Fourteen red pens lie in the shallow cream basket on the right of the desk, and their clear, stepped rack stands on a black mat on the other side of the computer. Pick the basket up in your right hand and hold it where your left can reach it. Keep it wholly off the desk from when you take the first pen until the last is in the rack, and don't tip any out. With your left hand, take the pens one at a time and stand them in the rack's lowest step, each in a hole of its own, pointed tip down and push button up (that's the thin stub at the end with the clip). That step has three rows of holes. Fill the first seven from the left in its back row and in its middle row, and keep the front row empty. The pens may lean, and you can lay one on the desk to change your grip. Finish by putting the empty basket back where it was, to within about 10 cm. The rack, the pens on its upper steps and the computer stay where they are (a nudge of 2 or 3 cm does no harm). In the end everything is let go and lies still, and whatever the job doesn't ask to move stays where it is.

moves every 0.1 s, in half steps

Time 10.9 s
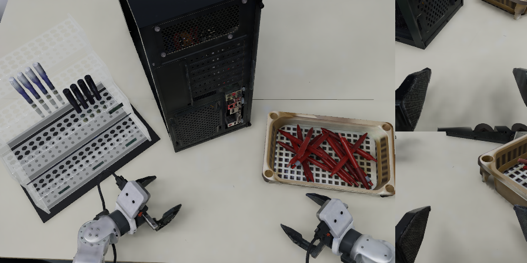C564 R531707303431540561568506573081e562684228 L465707314569539562567498426081e431687239

R508494494503494490460
R515490489507488482460
R527482488514478467463
R534478494518474459482
R542478504521472453493
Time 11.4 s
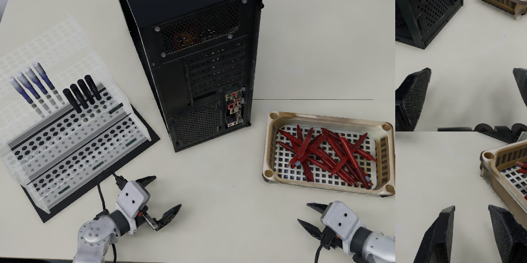C564 R536705301432549555557488581031e567680229 L465707314569539562567498426081e431687239

R547480515521472449500
R554484525519474447500
R560488529517478445500
R560498531515480445500
R560506531513482445500
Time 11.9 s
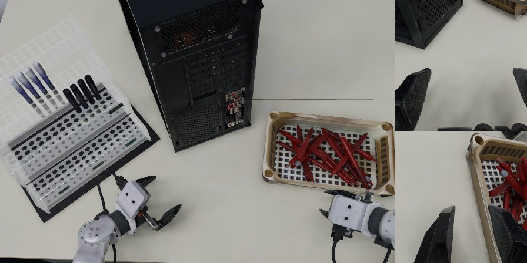C564 R546702306445566550529459586030e572673235 L465707314569539562567498426081e431687239

R554514529509486453500
R549518523506490460500
R533512514503496476500
R520504507501500488500
R510498505
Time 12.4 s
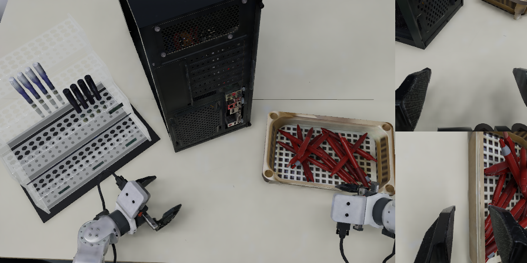C564 R552705309456575549514452587030e574670239 L465707314569539562567498426081e431687239

R508496506
R508494506
R508494506
R508494506
R506494506
R504496504
hold
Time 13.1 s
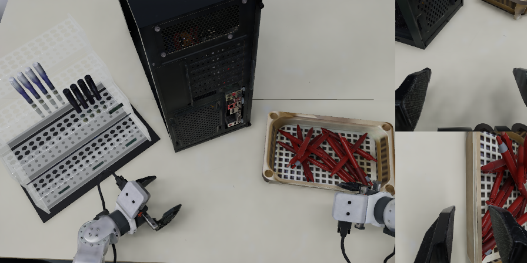C564 R553704310457575550514451586030e574670240 L465707314569539562567498426081e431687239

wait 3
R497508510
R491516521
R487528523
R485536517
R483534515
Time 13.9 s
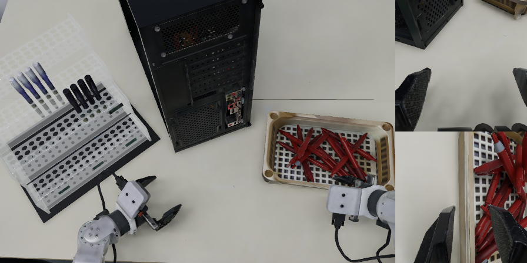C564 R552707315458575551515450586030e572672244 L465707314569539562567498426081e431687239

R481532513
R484528509
R486524507
R490516503
R490512501
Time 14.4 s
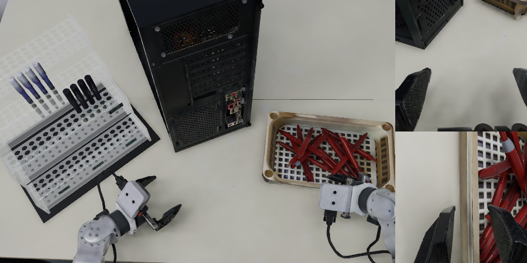C564 R550712317458576550515451586030e571675246 L465707314569539562567498426081e431687239

R492508500500498500470
R490504501500498500470
R492502498500498500484
R492504498498498502493
R490504499498498502493
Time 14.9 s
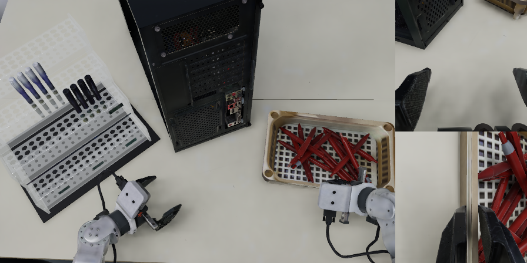C564 R550712317458576550515451586009e571675246 L465707314569539562567498426081e431687239

R492504498498498502493
R492498496
R492492494
R492478492
R494464492
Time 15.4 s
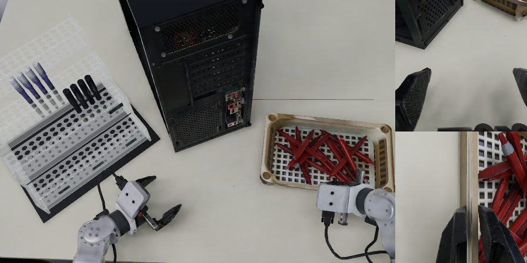C564 R549711316458577548514453587009e571674246 L465707314569539562567498426081e431687239

R498448496
R498438500506500502493
R498452502506500502493
R498470504506500502493
R498482506506500502493
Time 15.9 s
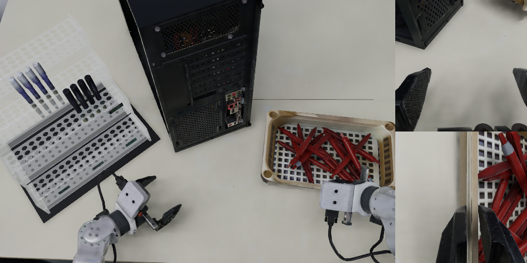C564 R549705314458577548514454587009e573672245 L465707314569539562567498426081e431687239

R500486506
R500486508
R500486508
R500488506
R500490506
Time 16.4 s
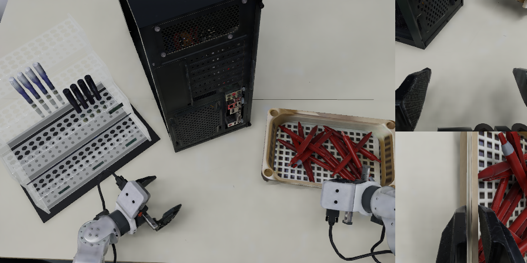C564 R549704315458576549515452587009e573672245 L465707314569539562567498426081e431687239

R498494504
hold
hold
hold
hold
R500500494500494500493 L502468500500502500460
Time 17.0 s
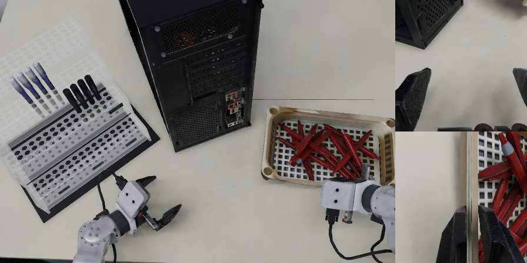C564 R549703315457576550514451586009e573672245 L465706314569539561567498426074e430687240

R497500490500488500493 L504438500500504500460
R495500480498478500493 L532416496498522506460
R496502474498474500493 L558412491499538512470
R494502470498468500493 L579444483495554518482
R492502470498466500493 L588480471491562521494
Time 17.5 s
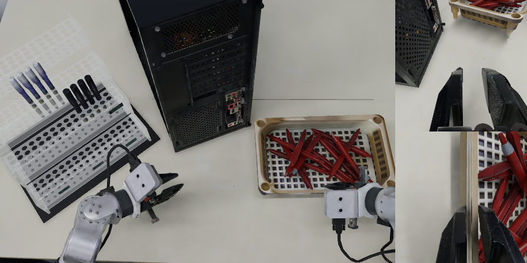C564 R547703311449576542498451587009e573670245 L476690313578544544547505412018e425680252

R492502470498466500493 L588502469489564525500
R490502471498466500493 L582508467492564529500
R490504469496464500493 L576510467494564530500
R490502471496464500493 L570510466496564530500
R490504473496464500493 L566510464498562530500
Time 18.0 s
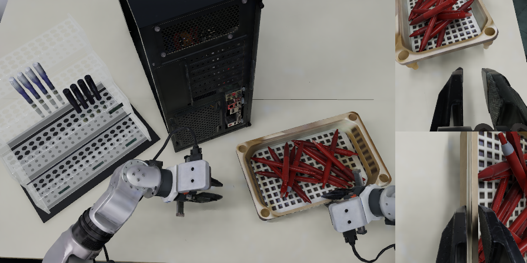C564 R545702306441576527474451583009e573669248 L496687306580560501494508401018e431672272

R490504473496466502493 L562506462500562532500
R488506473496466502493e501482520 L554504463502562532500
R486506473496466502493e503480522 L548502465504560534500
R486506473496466502493 L540502466506558532500
R484506475494466504493 L536498468506558532500
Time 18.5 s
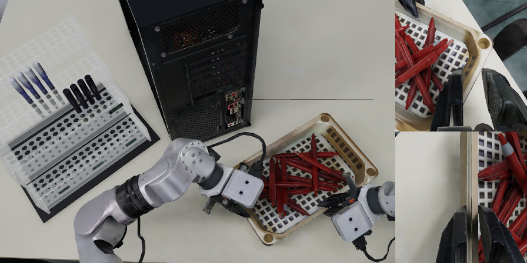C564 R543702301437577510453451573009e573667253 L509687296556577468445504416018e445663286

R487506477494466502493 L529498476506548526500e560442533
R485504479496466502493e492490531 L523496483505540522500e552442525
R485506477496466502493e492486531 L509498489501520512500
R487506477494466500493 L506498496498508504500
R485508479492466502493 L502494504
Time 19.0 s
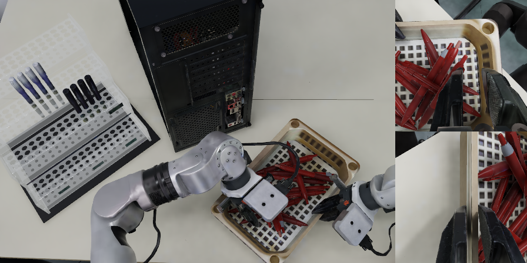C564 R539701298437577493434451557009e571664260 L512688292538583459428499431018e454655291

R483506479494466502493 L502490506e498472502
R483510479492468500493 L504490506e498468502
R487512477492470498493 L504492504
R489510483492478498493 L504496504
R491510484494482500493 L500494506
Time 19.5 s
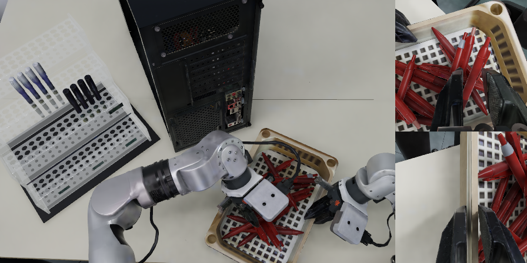C564 R535701295441577477422452540009e568660268 L512687292537583459427498431018e453652291

R495510490494492500493 L500494504
R500506496 L500494502e498480500
R502506498 Le498482500
hold
hold
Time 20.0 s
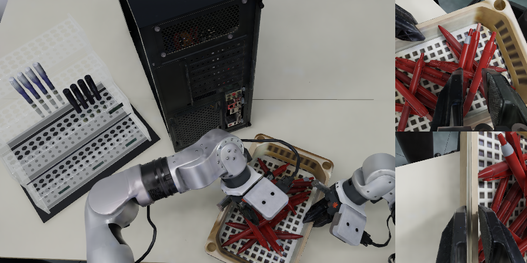C564 R535702294441577474421453539009e567659269 L512686292537583459427499431018e453650291

hold
hold
hold
hold
hold
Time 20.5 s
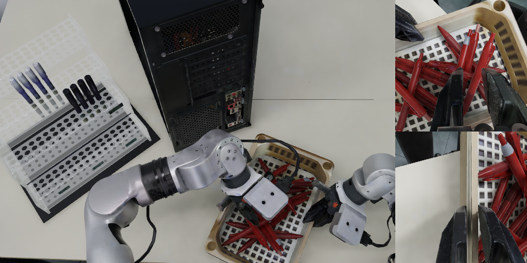C564 R535702294441576474421453540009e567659269 L512687292538583459428499431018e453650291

hold
L496506502506512504500
L490514503512526507500
L486520505515534509500
L484524505515534509500
L486524505515530509500e514482501
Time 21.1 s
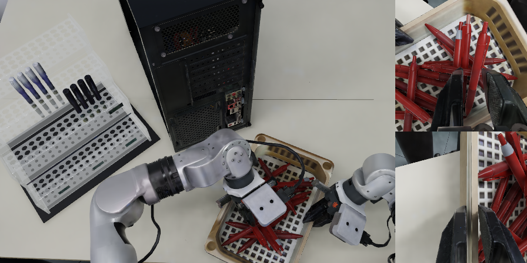C564 R535702294441576474421453540009e567659270 L511690292527587459416500446018e455650291

L488524503512526507500e512478501
L492524496506518506500
L496526492502510504500
L503528488502506502500
L505534486
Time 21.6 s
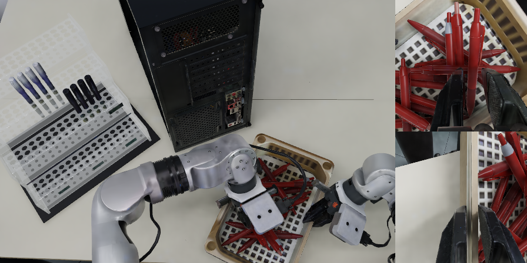C564 R535702294441576474421453540009e567659270 L510694292520590461411500455018e457648292

L503530488e506498502
L502522492e506492500
L500514494
L502508494
L502504496498500500482
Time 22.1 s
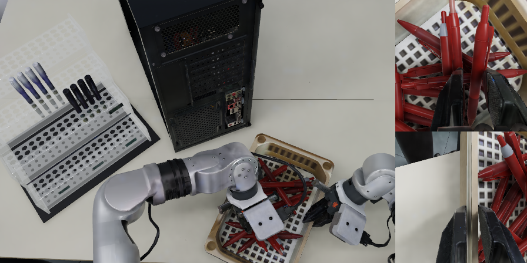C564 R535702294441576474421453540009e567659270 L510698291519590462411500455014e458648292

L502502496498500500482
L500502498498500500492
L500502498498500500492
L500502498500500500492
L500494498
L498486500
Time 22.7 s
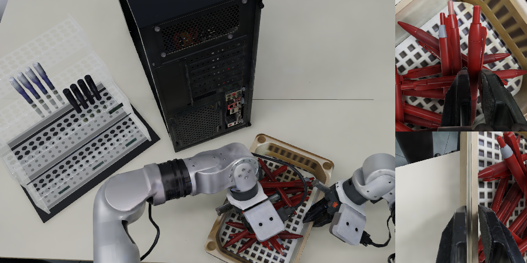C564 R535702294441576474421453540009e567659270 L510698290519590462411500455009e458647292

L498468504
L496454508
L498442508e500456496
L496438508e502452494
L496460504
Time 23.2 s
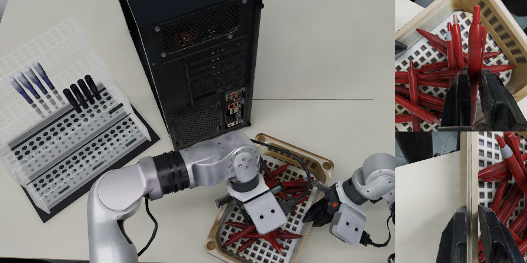C564 R535702294441576474421453540009e567659270 L510688291519591462410501456009e458641291

L496484502
L498496502
L498496504
L498496504
L498496506
L498498504
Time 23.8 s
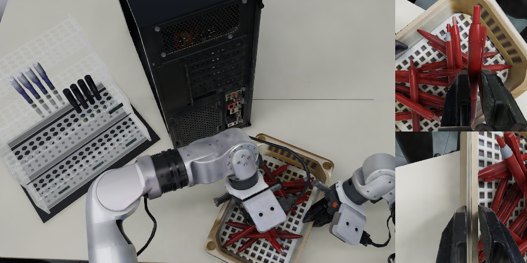C564 R535702294441576474421453540009e567659270 L510687291519590462411500455009e457639291

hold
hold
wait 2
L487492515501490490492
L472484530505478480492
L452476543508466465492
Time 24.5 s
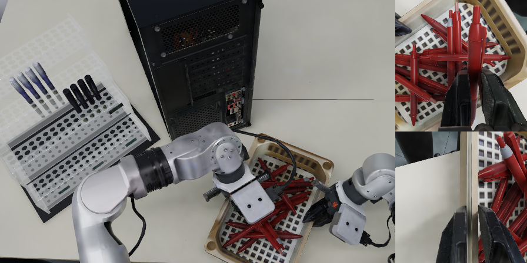C564 R535702294441576474421453540009e567659270 L505685296529589466416508446009e450639288

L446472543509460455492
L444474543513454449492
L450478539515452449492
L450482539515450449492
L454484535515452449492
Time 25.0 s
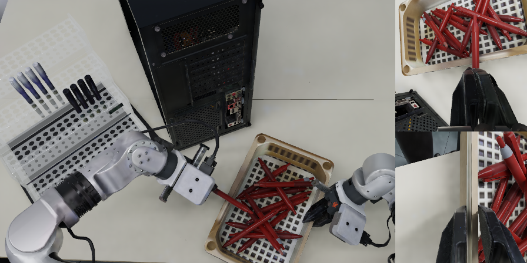C564 R535702294441576474421453540009e567659270 L490681307567574496453539421000e428642275

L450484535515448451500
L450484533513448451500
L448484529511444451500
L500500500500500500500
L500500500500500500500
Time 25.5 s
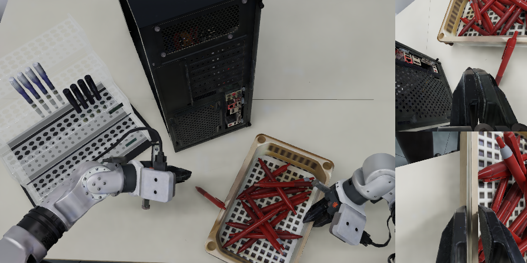C564 R535702294441577474421453540009e567659270 L482679312581555522487551415000e419643263

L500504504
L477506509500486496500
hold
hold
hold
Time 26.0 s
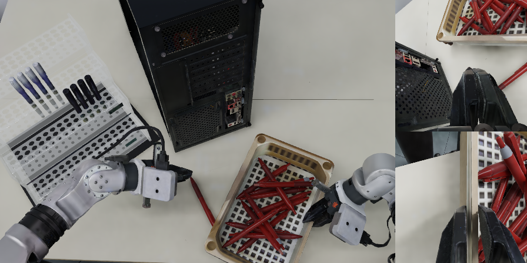C564 R535702294441576474421453540009e567659270 L480679313580555524490552415000e420643264

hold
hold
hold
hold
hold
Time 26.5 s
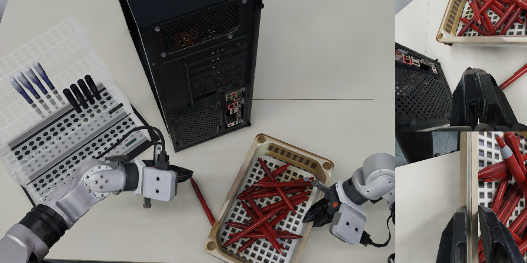C564 R535702294441576474421453540009e567659269 L480679313580555524490551415000e420643264

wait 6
R506500502500504500493 L479506489500506508522
R514500501500508500493 L459514480501512516522
R524500503500514500493 L469532478502524532515
R532498504500520502493 L491550483501532544500
R536498506500524502493 L509560487501538554500
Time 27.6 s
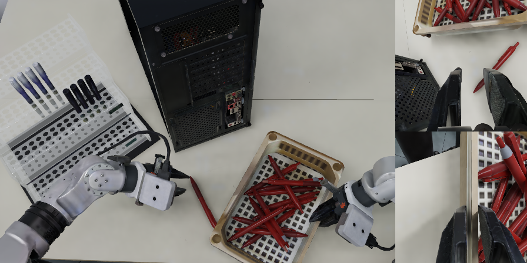C564 R539702294439576479425453546009e568659268 L478684309572568511467548419021e421643266

R538498506502526502493e511484489 L512566491502536560500
R540500506500526500493e509484489 L510568491504536562500
R542502504500526498493 L510566491506536562500
R542504502498526500493 L508564492508534562500
R542500504500528500493 L508560494510534562500
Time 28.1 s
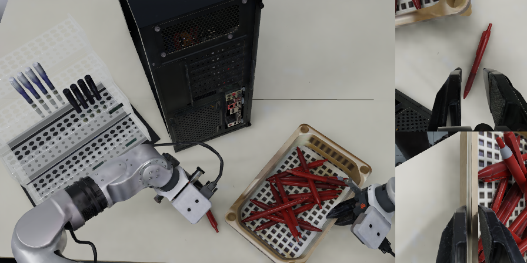C564 R547702296436576492435452559009e570658265 L484698306539592496428527436021e430645279

R538500506500526500493 L508556494510534560500
R538500506500524500493 L504552496511532557500e565516546
R530500506500520500493 L500542498513526549500e556516535
R526500504500516500493 L498532504514520541500
R516500501500510498493 L492518508512512525500
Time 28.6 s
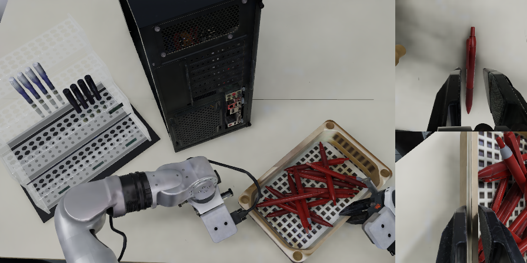C564 R553702297435576501445451568009e571658264 L488708302505600495410502457021e443648288

R512500499498506498493 L491506511507504514500
R508502498 L489498513506500506500
R506504498 L493498510504500504500
L494498508504500504500
R504502498 L494498508504500504500
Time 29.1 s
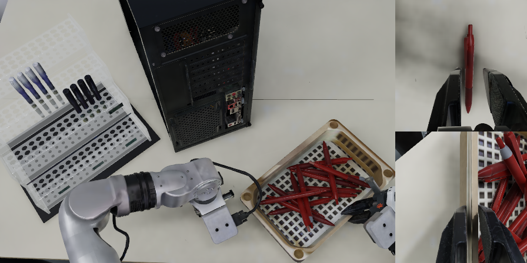C564 R554702297435576502446452569009e571659264 L487709303502600497410500457021e444648288

R504502498 L494498506
L496498504
R502502498
hold
hold
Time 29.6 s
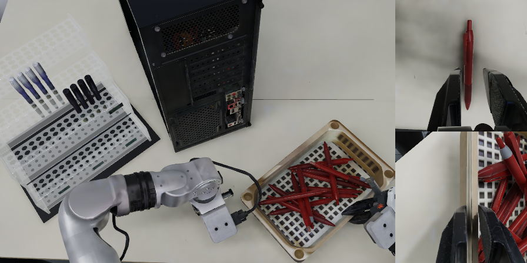C564 R554702297435576502446452569009e571659264 L487708304501600498410500457021e444648288

hold
hold
L500506502
L500512502502500500500
L500516502
L502520500502500502500
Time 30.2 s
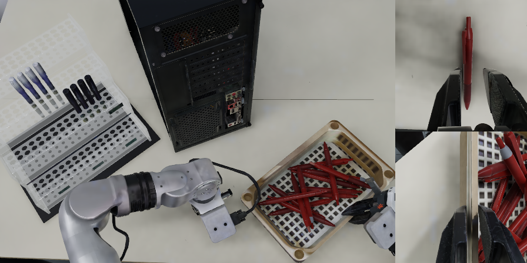C564 R554702297435576501446452569009e571659264 L486710304500600499409500458021e444649288

L502518500
L502518500
L500520502
L500522500502498500500
L500522500
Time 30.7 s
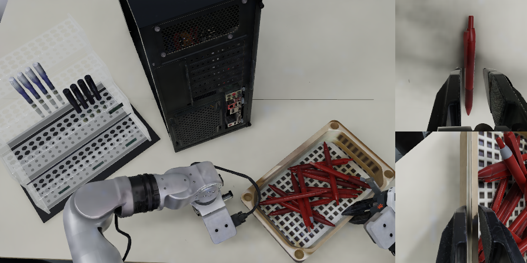C564 R554702297435576501446452569009e571659264 L486713305499600501410499457021e445650289

L500516500
L502516498
L502518498
L502518496
L502518496
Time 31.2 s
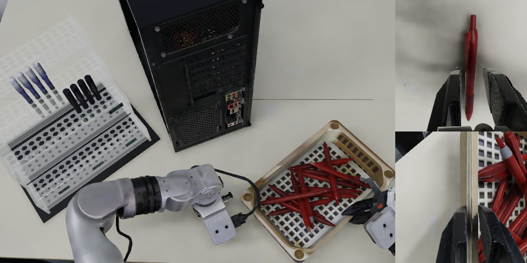C564 R554702297435576501446452569009e571659264 L486716305499600501410500457021e446652289

L502518496
L502518496
L502516498
L502514498
L502514496
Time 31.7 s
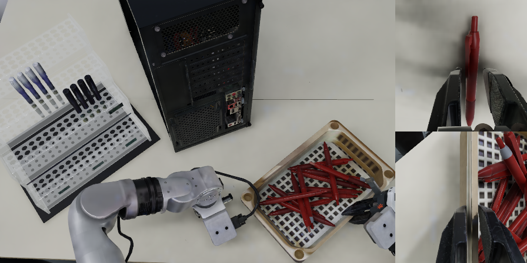C564 R554702297435576501446452569009e571659264 L486718305499600501410500457021e446653289

L500500500
hold
hold
hold
hold
L500498500
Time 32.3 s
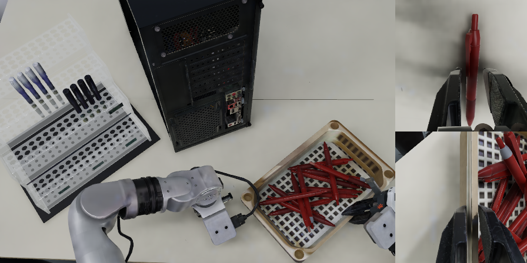C564 R554702297435576501446452569009e571659264 L486718306499600502410500457021e446653289

L500498498500500500479
L502498498500500500479
L502498500502500500491
L502498500500500500492
L502498500500500500492
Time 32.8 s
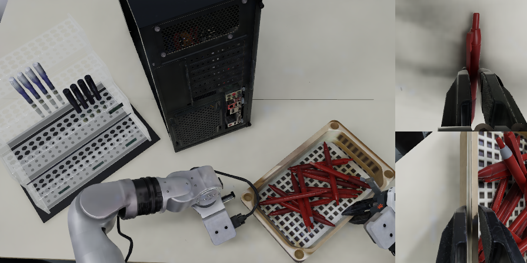C564 R554702297435576501446452569009e571659264 L486718306499600502410500457008e446653289

hold
L502492500
L502484500
L502466498
L500452498
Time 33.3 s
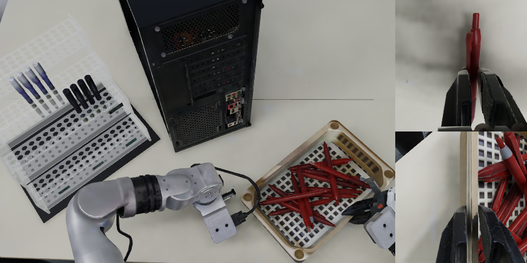C564 R554702297435576501446452569009e571659264 L486714306499600503410500457008e446651289

L500444496
L502442494
L502462494
L502484496
L502498496
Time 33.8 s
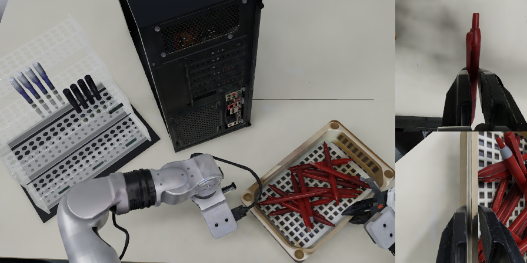C564 R554702297435576501446452569009e571659264 L486705306499600502410500457008e444646288

hold
hold
L490496505499492486492
L481494511500482474492
L469490516502470458492
L467486518503464448492
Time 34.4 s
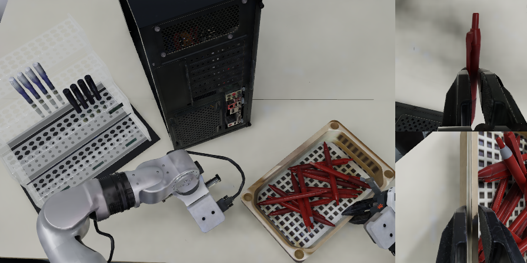C564 R554702297435576501446452569009e571659264 L480704309514599504419514444008e435646283

L463480520509460441492
L465476520512458439492
L467474520514456439492
L469472520516456439492
L469470518517454441492
